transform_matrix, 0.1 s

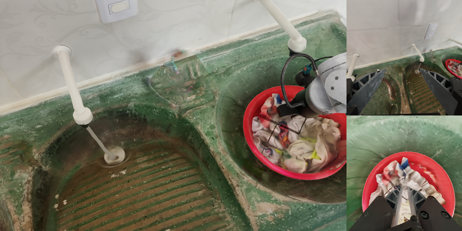R 396 -407 11, 29 -9 -95, -11 -99 6, 9. L 357 288 335, 78 -25 -58, -29 -96 2, 83. Camera 114 36 729, 47 -19 -86, -37 -93 0
right matrix: 0.949 -0.109 0.294 0.396 -0.085 -0.992 -0.093 -0.407 0.302 0.063 -0.951 0.011; gripper: 0.009
left matrix: 0.558 -0.293 0.776 0.357 -0.152 -0.956 -0.251 0.288 0.816 0.023 -0.578 0.335; gripper: 0.083

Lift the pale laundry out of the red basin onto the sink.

right matrix: 0.948 -0.110 0.298 0.394 -0.086 -0.992 -0.092 -0.408 0.305 0.061 -0.950 0.015; gripper: 0.000
